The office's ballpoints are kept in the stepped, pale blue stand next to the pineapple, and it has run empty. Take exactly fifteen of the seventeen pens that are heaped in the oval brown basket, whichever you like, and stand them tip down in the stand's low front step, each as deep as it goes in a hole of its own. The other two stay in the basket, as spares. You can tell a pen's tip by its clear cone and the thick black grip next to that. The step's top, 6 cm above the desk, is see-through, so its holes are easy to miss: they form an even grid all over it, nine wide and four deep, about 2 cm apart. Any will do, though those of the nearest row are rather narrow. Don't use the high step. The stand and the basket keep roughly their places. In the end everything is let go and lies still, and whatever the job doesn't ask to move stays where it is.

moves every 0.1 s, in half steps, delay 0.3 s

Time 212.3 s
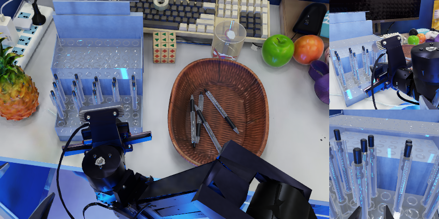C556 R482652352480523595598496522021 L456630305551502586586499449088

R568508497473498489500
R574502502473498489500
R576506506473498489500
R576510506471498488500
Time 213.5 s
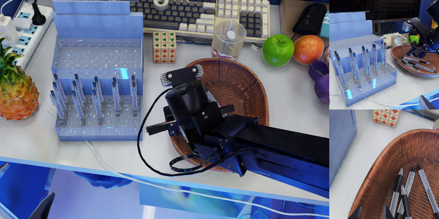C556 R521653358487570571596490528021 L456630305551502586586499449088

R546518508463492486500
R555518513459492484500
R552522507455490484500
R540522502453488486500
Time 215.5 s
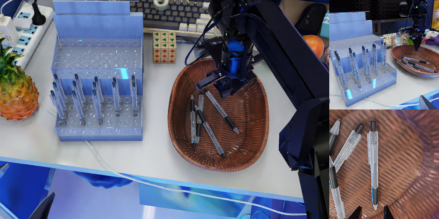C556 R544659369504600496587499549021 L456630305551502586586499449088

R500502492
R500500496
hold
hold
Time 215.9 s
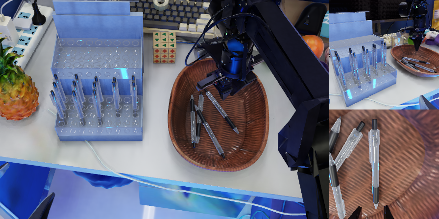C556 R544659368503600494587500550021 L456630305551502586586499449088

hold
hold
R496514506
R491526514
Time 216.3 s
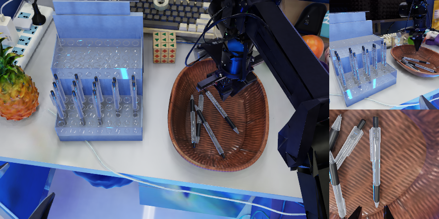C556 R544659368504600493587500550021 L456630305551502586586499449088

R491542512
R492550508
R492546506
R494538506
R496526504
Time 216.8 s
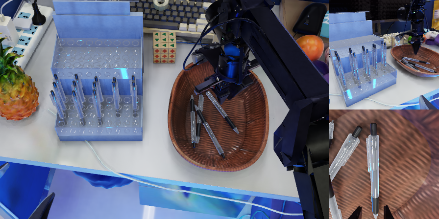C556 R544667369504600491587501550021 L456630305551502586586499449088

R496514506
R496506506
R498504506
R498506506
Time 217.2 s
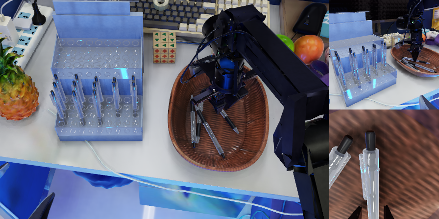C556 R544675369504600491587501550021 L456630305551502586586499449088

R498506506
R496504506
R498504506
R496504506502500500479
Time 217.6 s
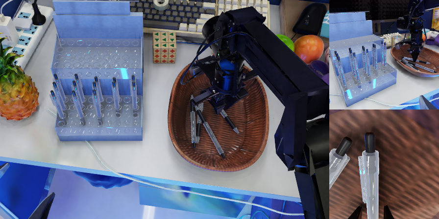C556 R544675369504600492587501550021 L456630305551502586586499449088

R496504506502500500479
R496502500500500500492
R496502500500500500492
R498502500500500500492
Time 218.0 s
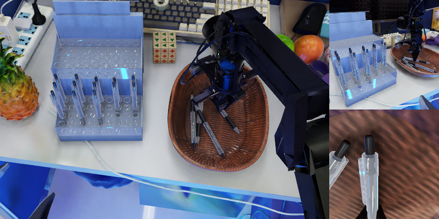C556 R544675370504600493587500550009 L456630305551502586586499449088

R498494500
R498486500
R498472498
R502458496
R504440494500500500492
R506430492502500500492
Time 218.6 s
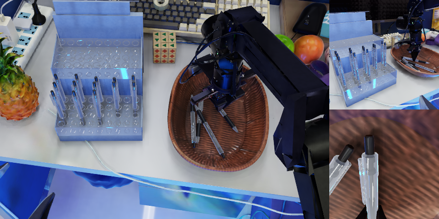C556 R543674370503600494586500550009 L456630305551502586586499449088

R506418492514502507492
R504404496525502513492
R502396508537502520492
R503406510539500520492
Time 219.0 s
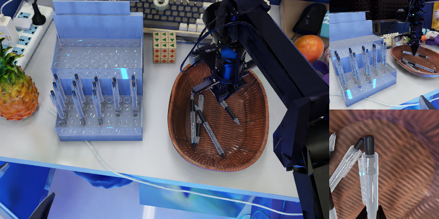C556 R543664369502600495586501550009 L456630305551502586586499449088

R504444508523500511492
R504472508512500505492
R506492502
R506490500
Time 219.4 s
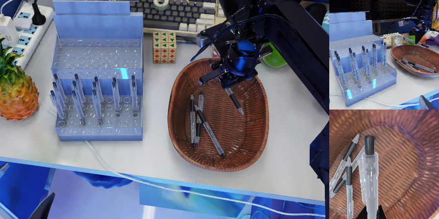C556 R542648370491598516587500550009 L456630305551502586586499449088

R506488500
R506488500
R504488500
R502492500
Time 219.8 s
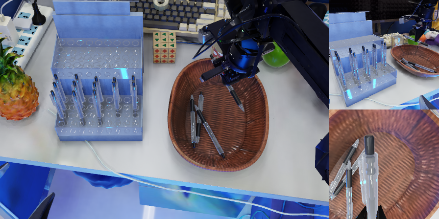C556 R542648370491598516587500550009 L456630305551502586586499449088

R502494500
hold
hold
hold
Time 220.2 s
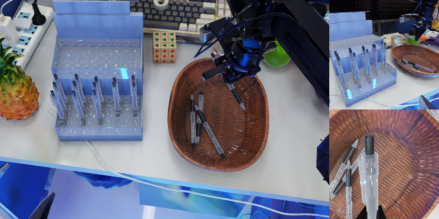C556 R543647370491598517587500550009 L456630305551502586586499449088

hold
R482490495514502507492
R466482490529502513492
R442470489537502520492
R428468490537502520492
R442478493527502515492
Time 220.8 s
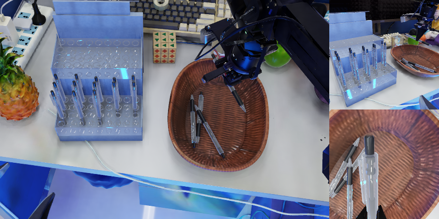C556 R541646368488596523587499550009 L456630305551502586586499449088

R443482487523504513492
R441484481523506513492
R433482475527504515492
R429484476527504517492
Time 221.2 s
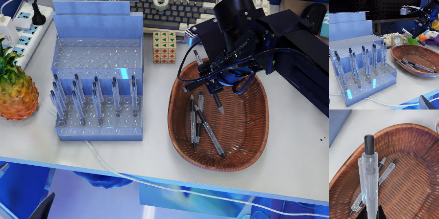C556 R530641364478589541587498550009 L456630305551502586586499449088

R431486478529506515492
R433488479527506515492
R433490481531506518492
R431490482533506520492
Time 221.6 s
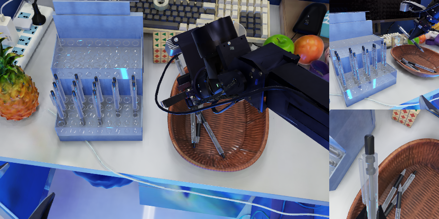C556 R517639357471579554587498549009 L456630305551502586586499449088

R446490491527504517492
R448490497529504519492
R444492497535506522492
R438494497539504524492
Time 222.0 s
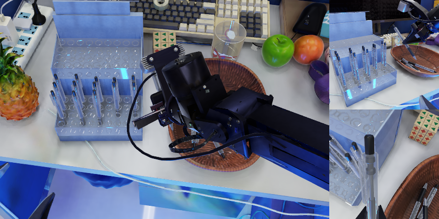C556 R504638351465566566587497549009 L456630305551502586586499449088

R442494505541504524492
R453494514541506524492
R459492514541504524492
R475490511527504517492
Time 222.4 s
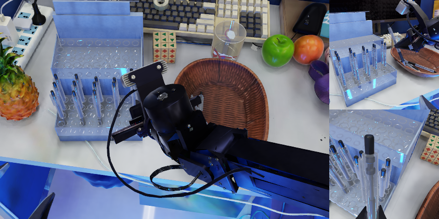C556 R494639350459546579588498548009 L456630305551502586586499449088

R482488509527502517492
R481492511529502517492
R484500507525502515492
R486494507517502513492
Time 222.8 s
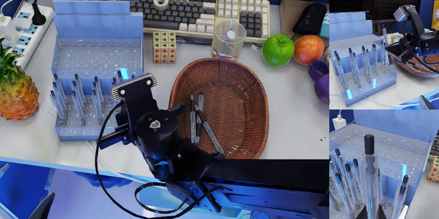C556 R488638352455524586589499546009 L456630305551502586586499449088

R488492507513502511492
R488498507512502507492
R488500507508500504492
R488500507506500504492
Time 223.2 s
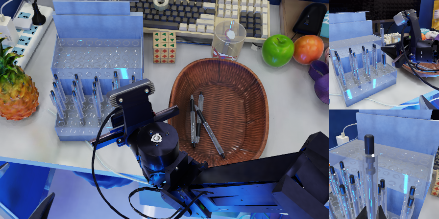C556 R486639354455512588589499546009 L456630305551502586586499449088

R490500505
R496500502
hold
hold
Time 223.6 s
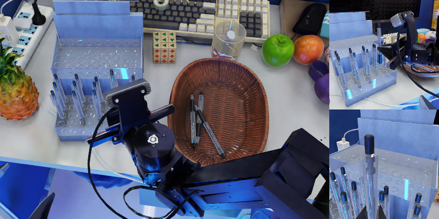C556 R484639355455508589589499546009 L456630305551502586586499449088

hold
R498504502
R498510502500502502492
R500516502
R502516502
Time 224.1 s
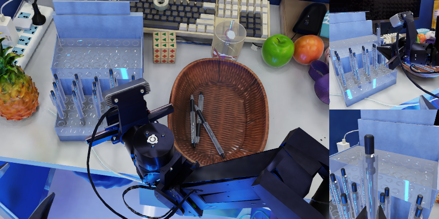C556 R484639355455507589589499546009 L456630305551502586586499449088

R502522502
R502526500
R502536502
R502540502
